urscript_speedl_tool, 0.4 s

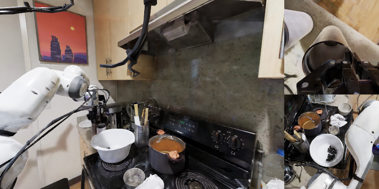R -438 387 982, -3 100 -2, -95 -2 32, 7. Camera 518, 0 12 99, 100 0 0

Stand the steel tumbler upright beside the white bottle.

speedl(in_tool([0.001, 0.002, 0.027, 0.00, 0.00, 0.00]), a=5)
rq_move(255)
